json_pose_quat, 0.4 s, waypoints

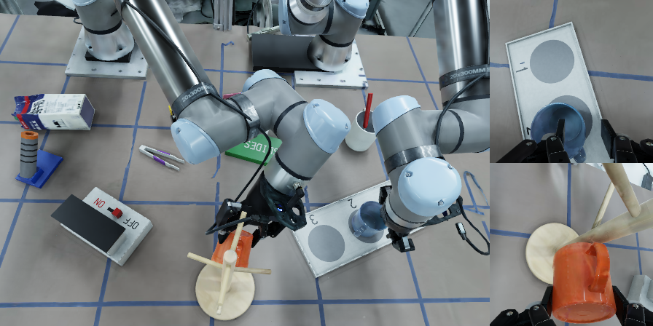R 690 37 139, 34 -41 -85, 1 -90 44, 67. L 643 387 102, -14 29 -95, 99 12 -11, 44. Camera 881 -1 772, -51 8 -86, 2 100 8
{"right": {"position": [0.690, 0.037, 0.139], "rotation": [0.219, 0.960, 0.045, 0.169], "gripper": 0.067}, "left": {"position": [0.643, 0.387, 0.102], "rotation": [0.151, -0.660, -0.734, -0.062], "gripper": 0.044}}

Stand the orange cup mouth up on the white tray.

{"right": {"position": [0.670, 0.041, 0.156], "rotation": [0.219, 0.960, 0.045, 0.171], "gripper": 0.026}, "left": {"position": [0.643, 0.387, 0.103]}}
